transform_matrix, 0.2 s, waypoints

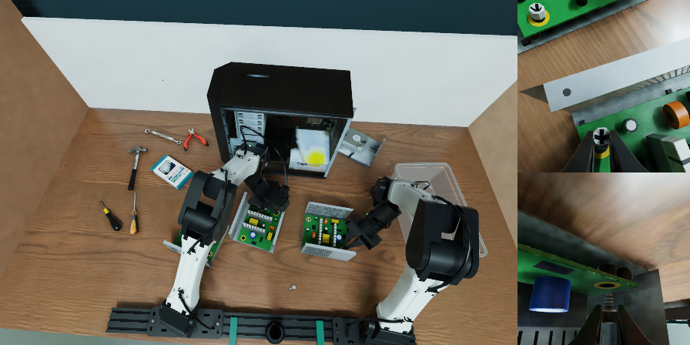R 234 -205 41, -40 50 -77, -78 -62 0, 10. L 337 13 42, -37 -52 -77, -83 56 2, 10. Camera 6 48 870, 50 3 -87, 6 -100 0
right matrix: 0.474 -0.783 -0.402 0.234 -0.602 -0.622 0.501 -0.205 -0.642 0.005 -0.767 0.041; gripper: 0.010
left matrix: -0.415 -0.829 -0.375 0.337 -0.644 0.559 -0.522 0.013 0.642 0.024 -0.766 0.042; gripper: 0.010

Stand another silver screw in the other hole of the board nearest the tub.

right matrix: 0.484 -0.777 -0.401 0.235 -0.604 -0.629 0.489 -0.207 -0.633 0.005 -0.774 0.031; gripper: 0.005
left matrix: -0.422 -0.826 -0.374 0.339 -0.642 0.563 -0.520 0.015 0.640 0.020 -0.768 0.032; gripper: 0.004
